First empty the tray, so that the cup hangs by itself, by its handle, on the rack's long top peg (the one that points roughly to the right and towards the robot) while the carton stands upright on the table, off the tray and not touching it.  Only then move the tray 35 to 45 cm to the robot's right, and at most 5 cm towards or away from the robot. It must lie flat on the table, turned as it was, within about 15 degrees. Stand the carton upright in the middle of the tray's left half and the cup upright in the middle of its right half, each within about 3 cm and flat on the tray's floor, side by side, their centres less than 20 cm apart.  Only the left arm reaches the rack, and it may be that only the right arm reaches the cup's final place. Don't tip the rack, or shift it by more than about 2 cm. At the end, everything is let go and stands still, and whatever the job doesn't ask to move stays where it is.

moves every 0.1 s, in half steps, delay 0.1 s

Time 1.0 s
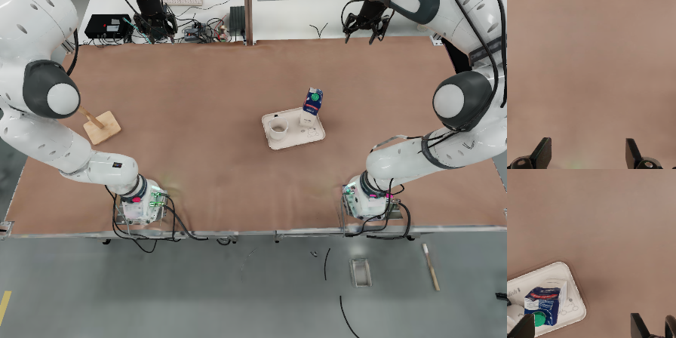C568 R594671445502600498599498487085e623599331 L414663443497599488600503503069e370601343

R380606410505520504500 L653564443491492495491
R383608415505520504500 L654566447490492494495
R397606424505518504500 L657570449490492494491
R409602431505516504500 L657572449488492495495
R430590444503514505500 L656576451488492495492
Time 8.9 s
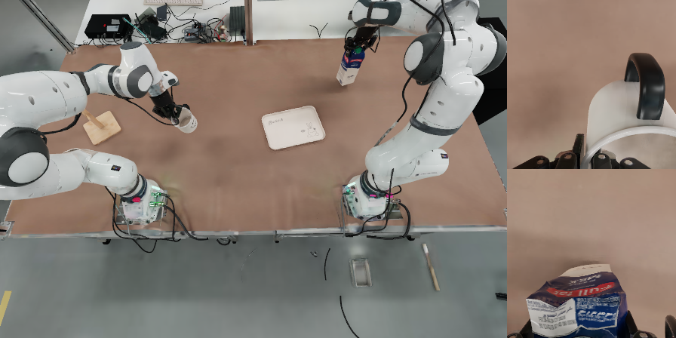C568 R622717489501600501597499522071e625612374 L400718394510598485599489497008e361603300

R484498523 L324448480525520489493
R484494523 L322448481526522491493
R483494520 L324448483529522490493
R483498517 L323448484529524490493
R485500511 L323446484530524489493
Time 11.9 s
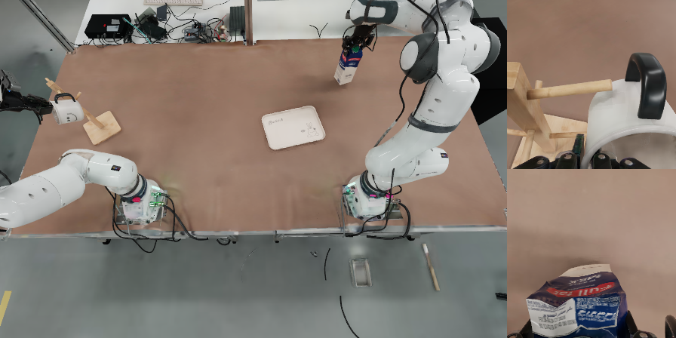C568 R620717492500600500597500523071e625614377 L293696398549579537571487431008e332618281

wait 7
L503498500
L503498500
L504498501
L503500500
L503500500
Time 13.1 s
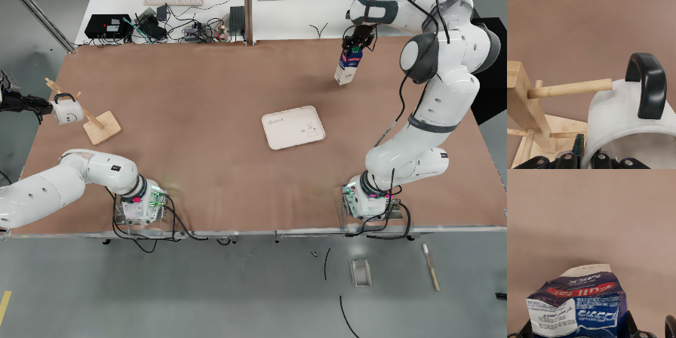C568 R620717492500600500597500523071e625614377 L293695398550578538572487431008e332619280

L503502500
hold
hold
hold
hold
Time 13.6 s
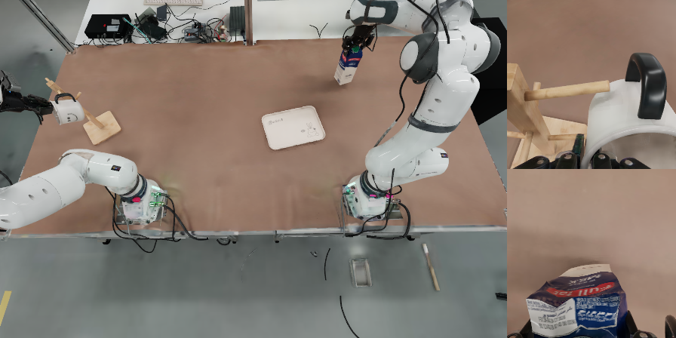C568 R620717492500600500597500523071e625614377 L293696398550578538571487431008e331619280

hold
R499514502 L495502503497498500493
R500528500 L491504508494494498493
R500546500 L482508519493494496493
R500560500 L471514528493494496493
R500560503 L461518540493496496493
R500554506 L452520551493496499493
R501538508 L452520554492496501493
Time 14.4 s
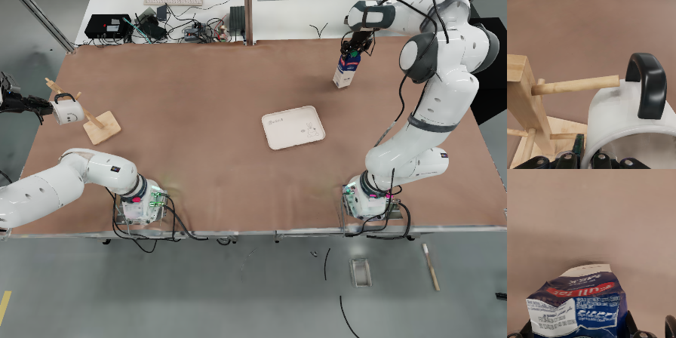C568 R620724491500600500597500523071e625615377 L291698400552576539572485432008e328619282

R501524508 L453522552492498504493
R501514508 L464520543492498504493
R501510508 L472518534493498505493
R501510508500500500514 L477512525493498505493
R501510508500500500514 L479506516493498505493
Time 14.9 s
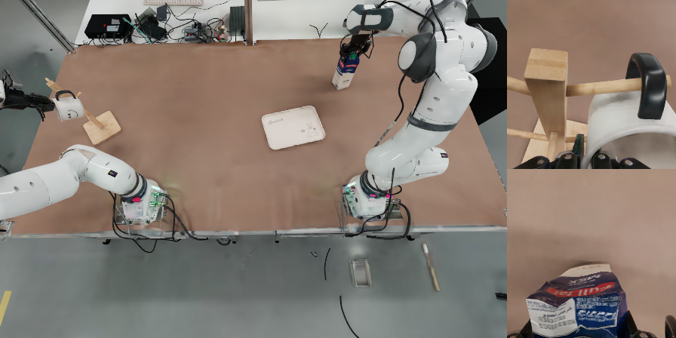C568 R620726491500600500597500523071e625616379 L288702406553576538572483433008e322619288

R501510508498500499514 L480502512496498505493
R499510507498500499509 L480500512496498505493
R501490508 L481500513496498505493
R501468508 L481500513496498505493
R500434506 L484502510496500505534
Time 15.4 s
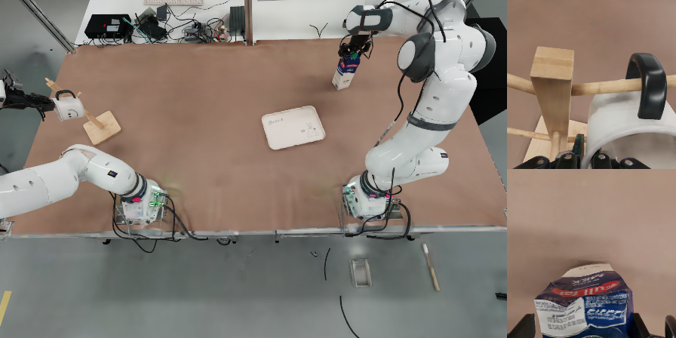C568 R620726492500600501597500523085e625616379 L287702407552576538573483434008e322618289

R500408497 L488504508496502505534
R494394479 L493504505496502505534
R487388463 L497504500497502503524
R473410433 L501504496499500502513
R459434408 L502502494
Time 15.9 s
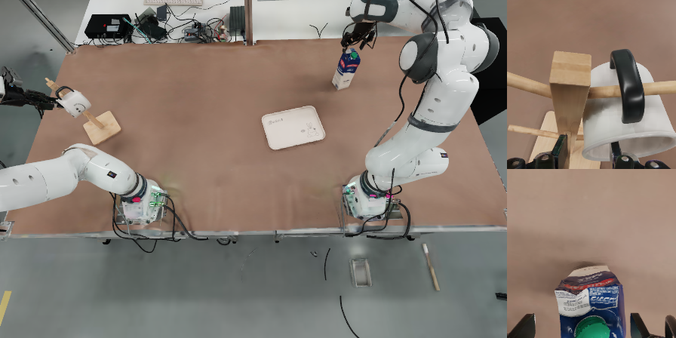C568 R619711493500600501597500524085e624613375 L285702409550579536573484434042e322616293

R442462376 L493488489
R430484347 L486474483
R419492322 L473454472
R413494312 L467436465
R414502307 L476434457500500497500
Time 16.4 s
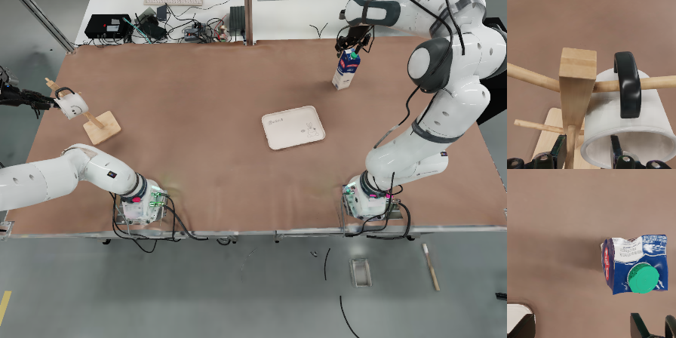C568 R604708473500600499597501525085e622606360 L281698407549579536574484434042e324616293

R418510308 L489436454
R429542320504504498480 L522452448495500496500
R437570335504504498480 L549468445491498495500
R452604358504504498462 L567482442488496495500
R460626377503504500478 L579492441488494495500
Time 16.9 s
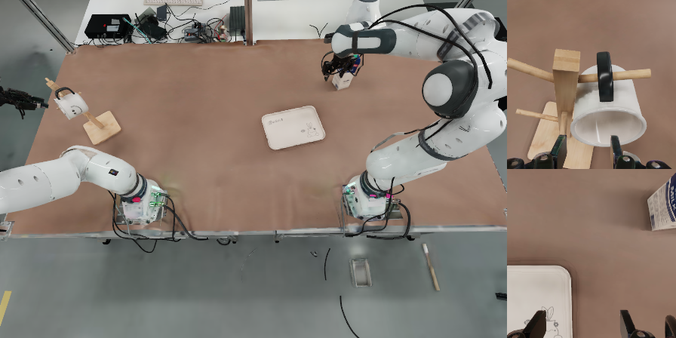C568 R587717445500600499597500525064e620600343 L282690399550580533573481434042e328614290

R473636404501504498473 L573496447490492497500
R482636425501504498489 L563498453493492496500
R490634453500504500490 L545494468495494496500
R495632472 L532492477
R499624486 L523490485
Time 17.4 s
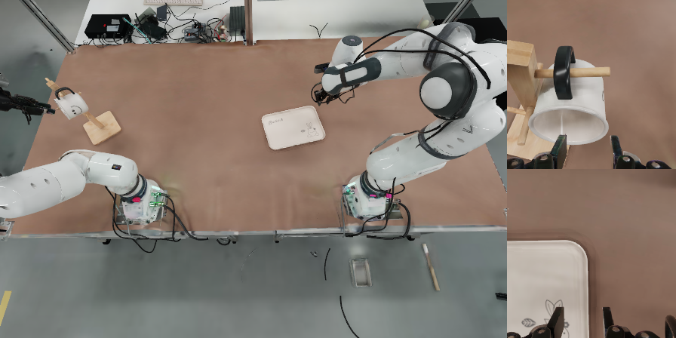C568 R583745432498600500597502524036e617602349 L290691393551581530574477437042e335613286

R502616491 L519488487
R504596495 L519488487
R505578497 L515490489
R504556498 L507492488
R503542500 L502494491
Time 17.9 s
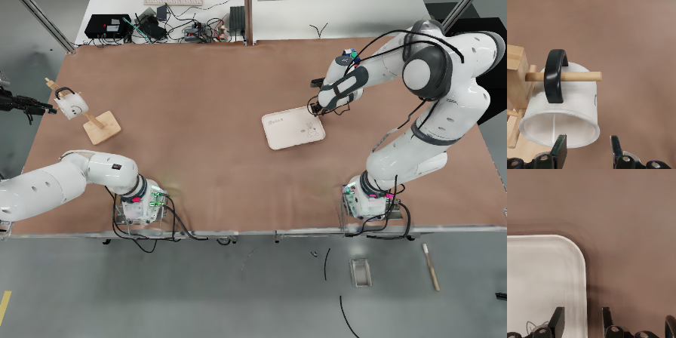C568 R583762431498600499597502523036e615607362 L292690392551580530575476438042e336615283

R500524500 L500496494
R498512499
hold
L499504502
L497504503
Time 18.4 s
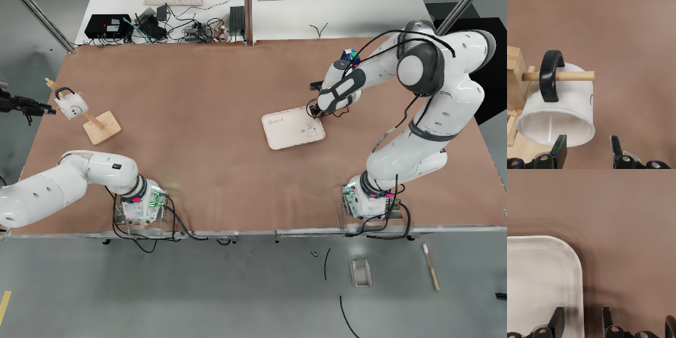C568 R583764431499600500597501523036e614608365 L292689391551580531575476438042e336617280

L496504502
R504498498 L496504502
R504498498 L496504502
R504498498 L496504502
L496504502
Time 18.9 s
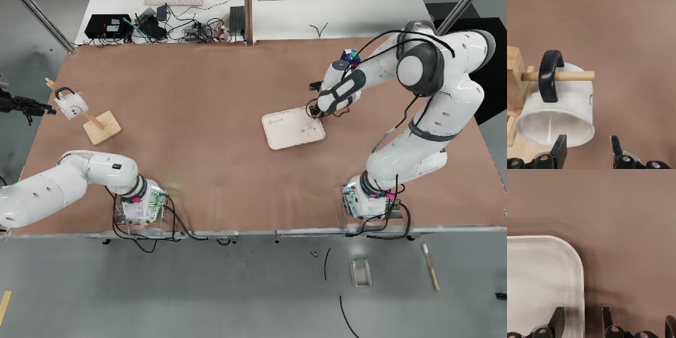C568 R583764431500600500597500524036e614608365 L292689391551580531575476438042e336617280

L496504502
L496504502
L496502502
L496500502
L496498502
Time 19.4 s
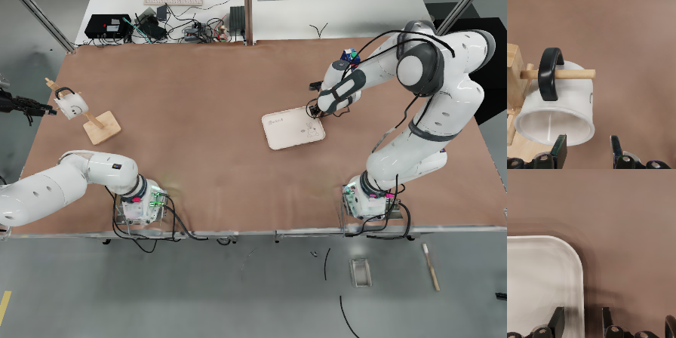C568 R583764431500600500597500524036e614608365 L292690391551580530575476438042e336616281

L497496503
L497496503
L497496503
L497498503
hold
hold
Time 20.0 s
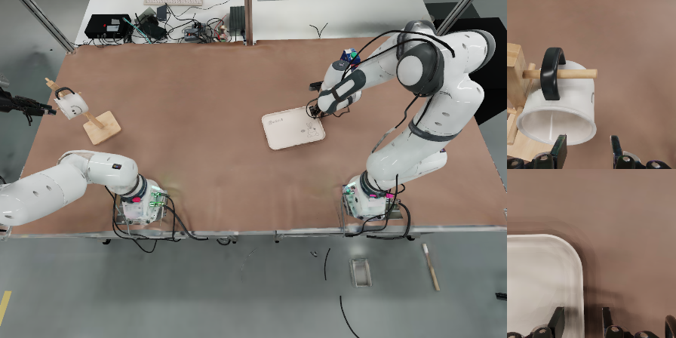C568 R583764431500600500597500524036e614608365 L292690391551581530575476438042e336616282

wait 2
R499498502501500498464
R495498503501500498464
R495498503500500500466
R495498503500502500482
R497500503500502500495
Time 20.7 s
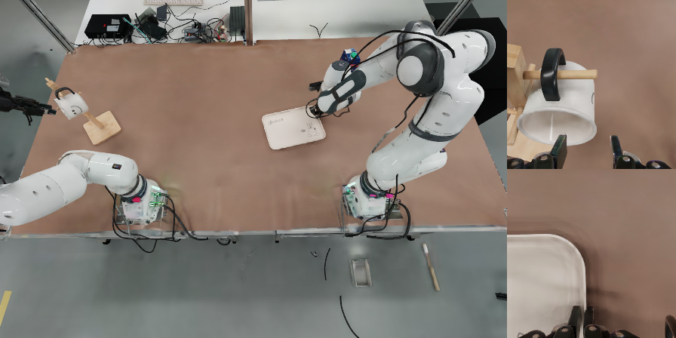C568 R583764431500600500597500524005e614608365 L292690391551581530575476438042e336616282

R497500503500502500495
R499484502500502500495
R499468502
R514462502
R530458499
R561468496
R586480494
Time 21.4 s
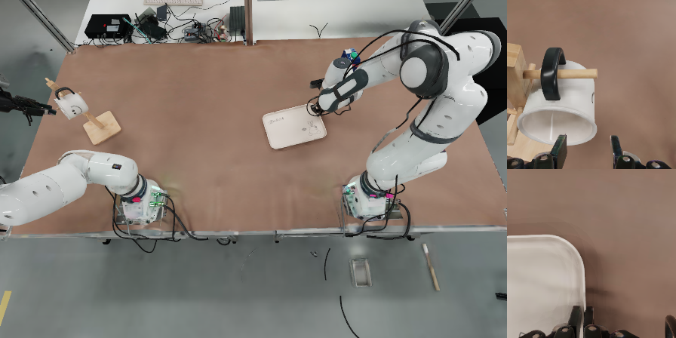C568 R585760432501600502597499523005e616606362 L292690391551581530575476438042e335616282

R619488495
R640494495
R654496497 L509510505502500501500
R657496496 L518522510
R657496496 L531540516503502503500
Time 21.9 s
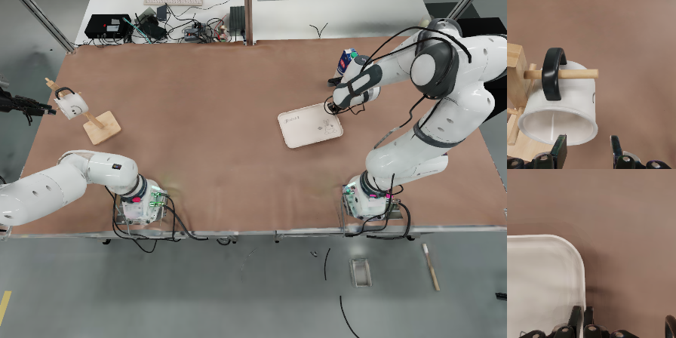C568 R611759433502600501597498523005e622604358 L292690392550581531575477438042e335616282

R655494499 L541554519
R653494501 L546558520
R652494502 L544558519
R654496504 L537550515
R654496507 L529544512
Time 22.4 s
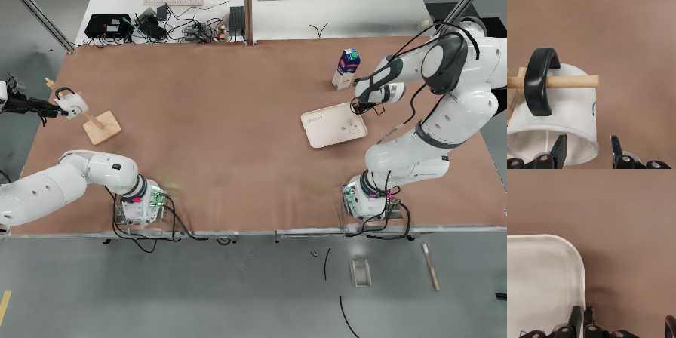C568 R642758432502600500597498523005e629604357 L298699396550581531575478437042e335616282

R654498512 L520528507
R655500515 L514518502
R642506517 L508510499
R631514518496498505496 L507506498
R607524519496498505496 L507506498
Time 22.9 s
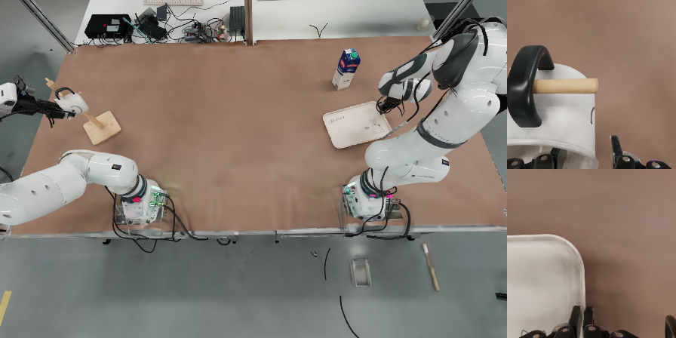C568 R670755431502600502597497522004e636605357 L300702397550581531575478437042e335616282

R587534521495498506496 L507506498
R557544519495498506496 L505506497
R536554520496498505496 L504504498
R520546517496498505496 L503502497
R513536516
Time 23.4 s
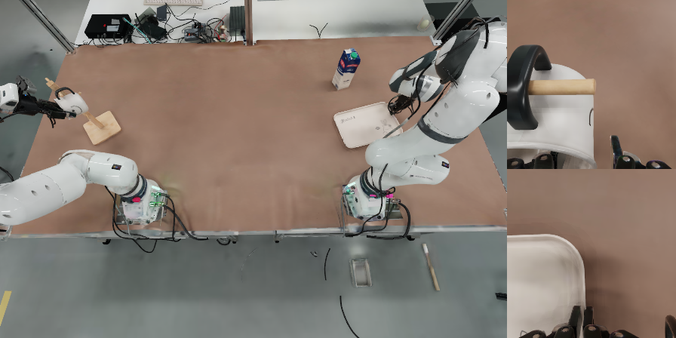C568 R681759431502600500597498522005e640607362 L301703397550581531574478437042e335616282

R511528517499498504532
R510522516502498504532
R510520516502498504531
R510520513500498503519
R505516509500498503506
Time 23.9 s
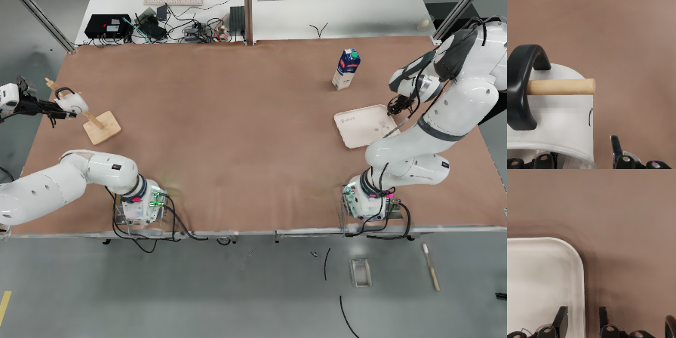C568 R682762433501600500597499523036e642609365 L301703397550581531574478437042e335616282

R500510506
R497486503 L501500498502500501460
R494462500 L500500500502500501460
R494428498 L502500501502500501460
R492398494 L502500501500500500473
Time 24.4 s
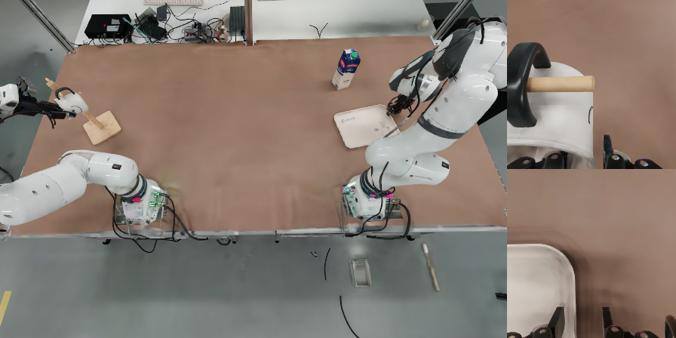C568 R683761435500600501597500524036e641609364 L300703397550581532575479437012e335616282

R480358496499500502505 L502498501500500500487
R473330498497500500505 L501502498500500500490
R452316514497502497519 L500500497500500500490
R430316527498502496514 L500500497500500500490
R411326543497502495528 L501494496
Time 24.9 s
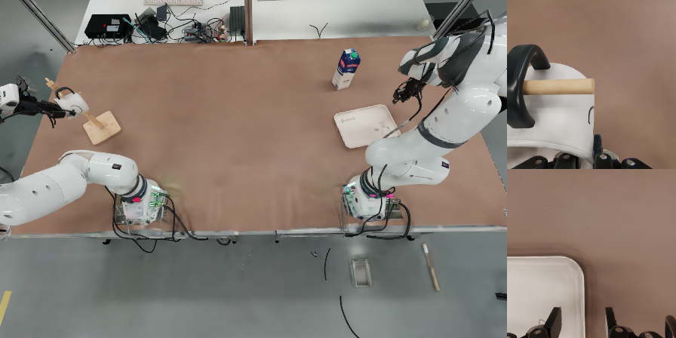C568 R679736441498600502597502524054e636604354 L301703397550581532575479437010e336616282

R405338551497500495516 L501486493
R401356558494502495525 L501482490
R401372565492502494513 L502476488
R394402576494504492515 L505476491
R387428585494504492505 L504478495
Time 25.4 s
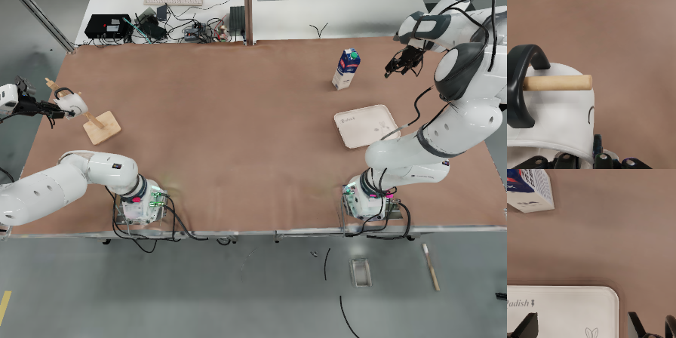C568 R658710457497600503597503525081e630601348 L300702395549581531575479437010e336616282

R382460594494504492500 L504482498
R381486601491504492500 L506482500
R392502600491504492500 L506484500
R405506598492504491500 L506484500
R426504584493504489500 L503484500
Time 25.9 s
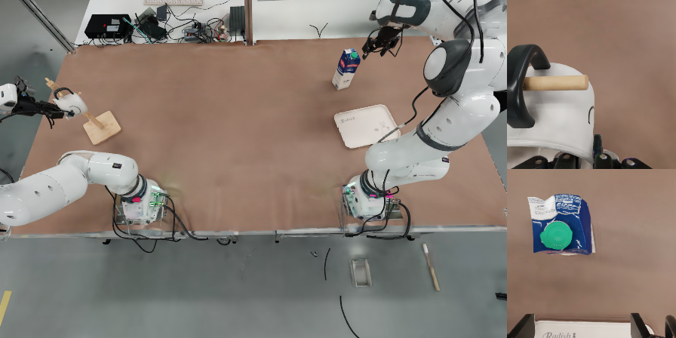C568 R631706476495600503597504525085e628604357 L301702395549581531574479437010e337616281

R441496570493504489500 L500486500
R462490549493504489500 L497490500
R476486535493504489500 L497494500
R494486516495506488500
R506486505496506489500
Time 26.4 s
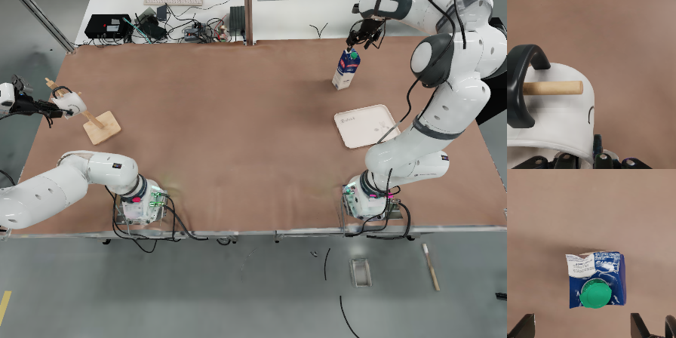C568 R620707487495600501597505526085e627609369 L301700395550580532575479437010e337617279

R514488496497506487500
R515488492497504487500
R515488489497504487500
R515488489496504489500
R511488491496504489500
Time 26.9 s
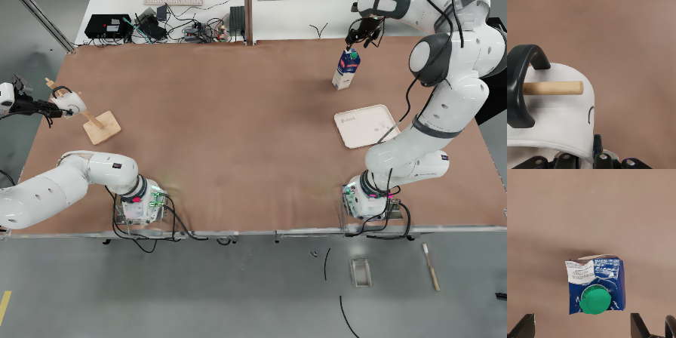C568 R621707488498600501597502524085e626610370 L301700395550581532575479437010e337617279

R506488492498502493500
R505492494
R504496495
R505498494
R502498494
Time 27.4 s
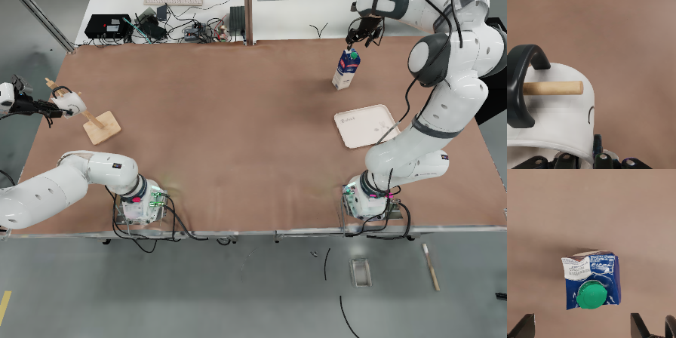C568 R621706487500600500597500524085e626610370 L301700395550581532575479437010e337617279

R500498494
R500498494
R498498496
R500498494
R500500494
R500502494
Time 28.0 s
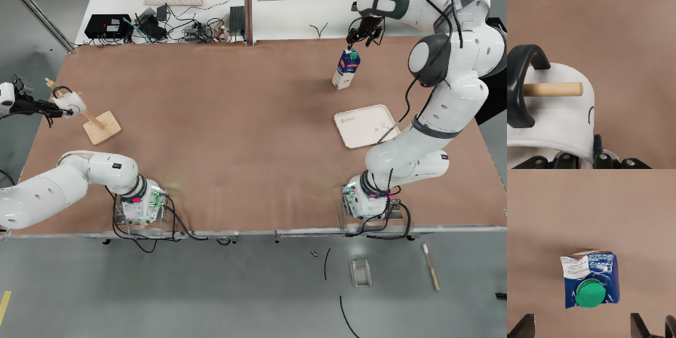C568 R621705487500600500597500524085e626610370 L301700395550581532575479437010e337617279

R500502497
hold
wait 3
R501512511500496500500 L511498493
R502524520500494500500 L520494485
R501546533500490500500 L532488472
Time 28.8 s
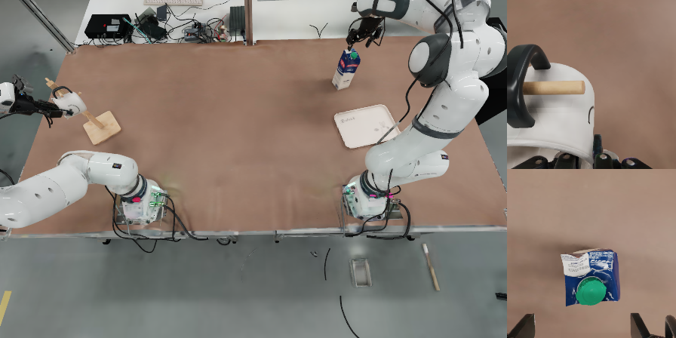C568 R621706486500600500597500524085e626610370 L301700395550581531574479437010e338617279

R502566544500488500500 L542482459
R501584545502488501500 L550478450
R501592543502492501500 L555474447
R502592535502494501500 L558470447507496498490
R502588528 L562470448508496499490
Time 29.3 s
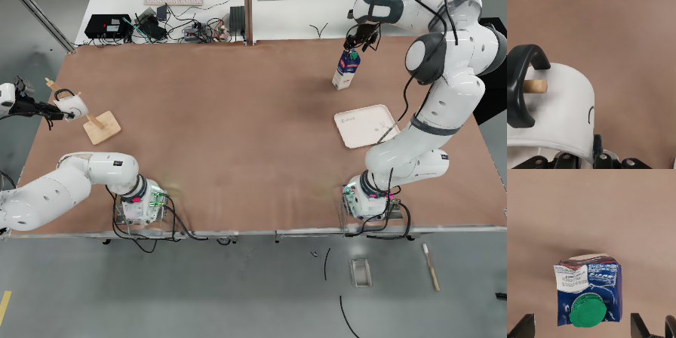C568 R622717489500600499596500528085e626613374 L307697388550582528574476437010e344618275

R502572523 L568468437505498504490
R502558520 L574468424501500508490
R502538520 L587470421497500510490
R502524520 L596474426495498512490
R502516520 L612486453491492511490
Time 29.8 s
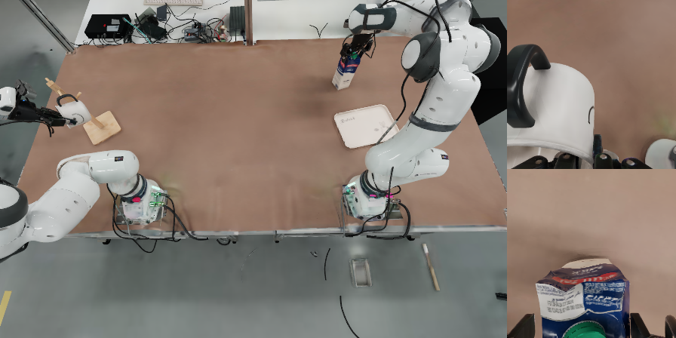C568 R621726490500600499596500529085e626615378 L318691376548585522573475437010e356624266

R502514520 L626498481489488509490
R503514518503498500460 L650508508486482507490
R501514517503498500460 L670512528487478503490
R501512514500498500460 L685514538484474500490
R499510510500500500460 L688516543484472500490
